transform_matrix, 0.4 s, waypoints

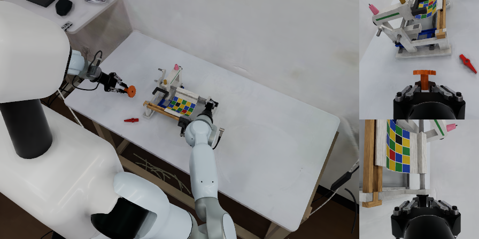R 632 -114 114, 84 23 -49, 50 4 87, 21. L 529 272 64, 43 -47 -77, -90 -20 -38, 19. Camera -99 -422 1183, 46 30 -84, 52 -85 -2
right matrix: -0.221 0.499 0.838 0.632 0.972 0.038 0.234 -0.114 0.084 0.866 -0.493 0.114; gripper: 0.021
left matrix: -0.025 -0.904 0.428 0.529 -0.859 -0.200 -0.472 0.272 0.512 -0.379 -0.771 0.064; gripper: 0.019

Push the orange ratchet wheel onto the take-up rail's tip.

right gripper: 0.018
left matrix: -0.103 -0.714 0.692 0.605 -0.972 -0.077 -0.224 0.234 0.213 -0.696 -0.686 0.108; gripper: 0.000
